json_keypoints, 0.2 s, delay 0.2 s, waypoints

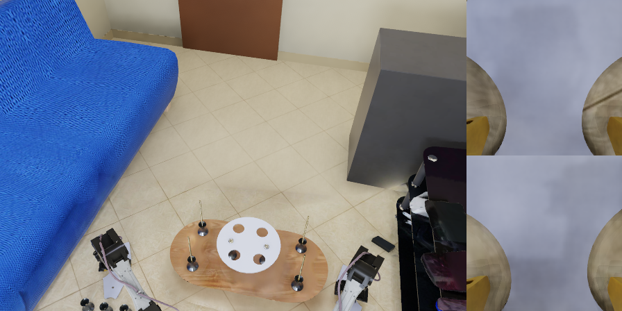R 320 -483 22, 22 -3 -97, -14 -99 0, 86. L 327 618 21, 24 4 -97, 12 -99 -1, 87. Camera -531 -46 1697, 71 8 -70, 12 -99 0
{"right": {"points": [293.4, -478.9, 139.1, 327.8, -430.3, 22.3, 312.9, -535.1, 22.2]}, "left": {"points": [298.3, 613.7, 138.0, 332.8, 565.2, 20.8, 320.4, 671.7, 22.1]}}

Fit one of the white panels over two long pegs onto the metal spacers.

{"right": {"points": [298.6, -480.0, 132.4, 330.7, -429.7, 15.6, 319.6, -535.3, 15.3]}, "left": {"points": [298.6, 617.2, 131.6, 334.2, 567.4, 15.1, 322.3, 674.4, 15.5]}}
